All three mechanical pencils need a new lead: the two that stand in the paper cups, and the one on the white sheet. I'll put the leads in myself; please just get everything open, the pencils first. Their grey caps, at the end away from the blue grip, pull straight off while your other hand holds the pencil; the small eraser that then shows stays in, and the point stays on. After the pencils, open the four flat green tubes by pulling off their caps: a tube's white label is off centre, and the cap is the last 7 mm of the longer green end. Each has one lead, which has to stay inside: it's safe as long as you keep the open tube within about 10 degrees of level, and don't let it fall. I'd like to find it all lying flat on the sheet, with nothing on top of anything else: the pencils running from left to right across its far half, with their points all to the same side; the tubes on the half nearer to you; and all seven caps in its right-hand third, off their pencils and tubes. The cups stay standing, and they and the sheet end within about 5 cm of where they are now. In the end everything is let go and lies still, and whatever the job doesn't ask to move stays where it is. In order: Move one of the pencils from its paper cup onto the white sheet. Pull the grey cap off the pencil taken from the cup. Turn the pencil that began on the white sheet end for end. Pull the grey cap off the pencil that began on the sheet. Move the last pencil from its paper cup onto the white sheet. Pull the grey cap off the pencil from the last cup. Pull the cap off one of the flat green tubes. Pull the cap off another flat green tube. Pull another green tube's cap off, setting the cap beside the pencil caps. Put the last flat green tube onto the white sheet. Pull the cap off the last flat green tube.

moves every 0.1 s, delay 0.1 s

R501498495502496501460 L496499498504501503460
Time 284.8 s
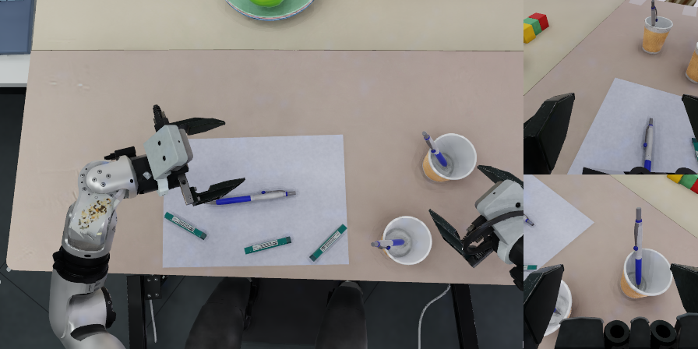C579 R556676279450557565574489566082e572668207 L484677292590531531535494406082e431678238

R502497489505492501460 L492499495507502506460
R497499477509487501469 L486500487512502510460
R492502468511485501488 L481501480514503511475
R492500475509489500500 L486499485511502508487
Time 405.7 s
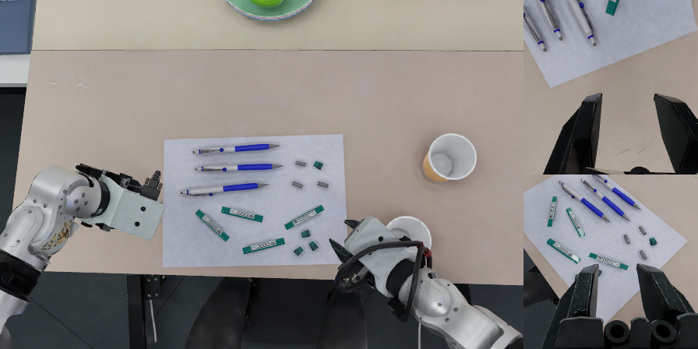C579 R519683266440561551564499577029e571632213 L447691275523597504465512407039e419640232

R509495503500497499500 L496496500500495495500
R510495504500497499500 L496496500500495495500
R510493505501497499500 L496495500500495495500
R509494505501497499500 L497495501500495495500
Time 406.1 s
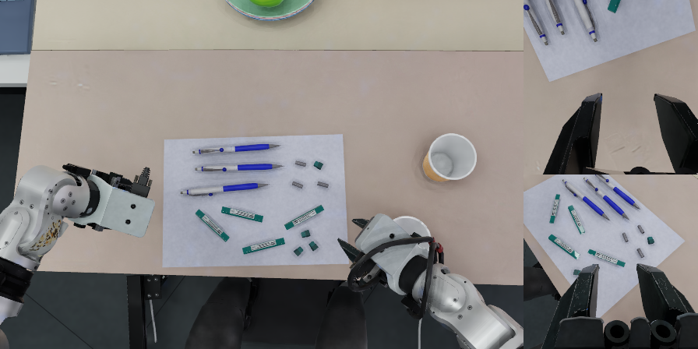C579 R522682266438562547561500579029e570630212 L445690275526596505470513406039e419640231

R508494504 L498496501499496495500
R506496504 L499498500499497497500
R504497504 L500498500500498498500
R503498504
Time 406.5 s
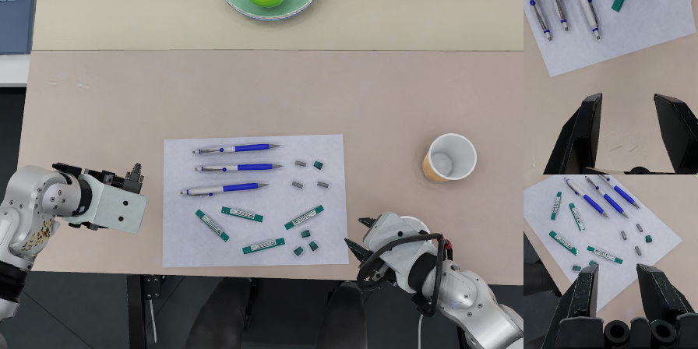C579 R524681266437563546559500580029e569629211 L444689275529596505473513405039e419640230

R502498504
R502498504
R502498504
R502498504
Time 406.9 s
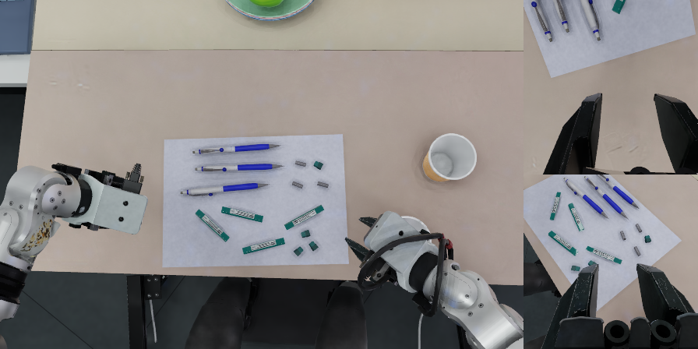C579 R524681266437562547560500580029e569629211 L445689275529595506474514405039e419640230

R501498503
hold
hold
hold
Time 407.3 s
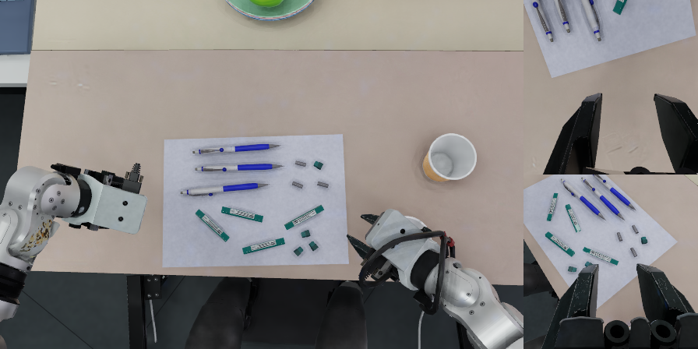C579 R524680267438562547560499580029e569629211 L445689275530595506474514404039e419640230

hold
hold
hold
hold
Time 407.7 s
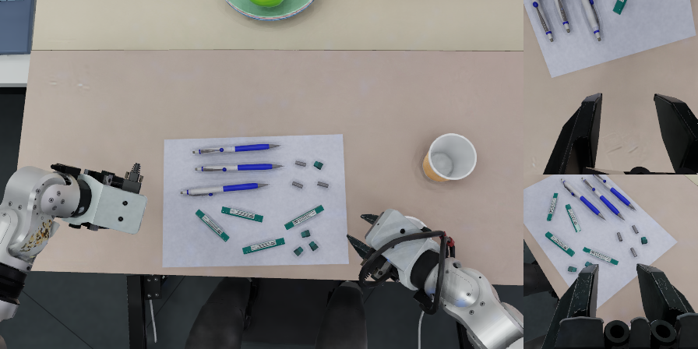C579 R524680267438562547560499580029e569629211 L445689275530595506474514404039e419640230

hold
hold
hold
hold
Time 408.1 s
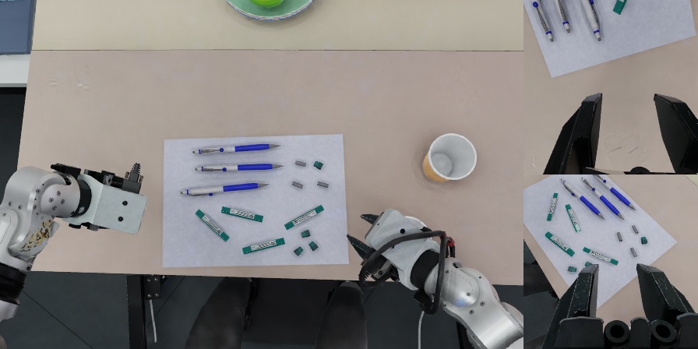C579 R524680267438562547560499580029e569629211 L445689275530595506474514404039e419640230

hold
hold
hold
hold
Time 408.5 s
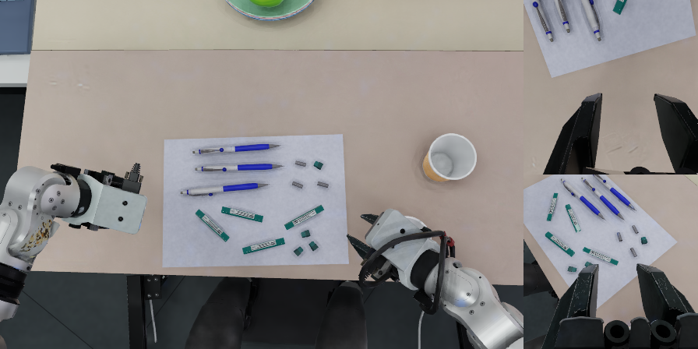C579 R524680267438562547560499580029e569629211 L445689275530595506474514404039e419640230

done
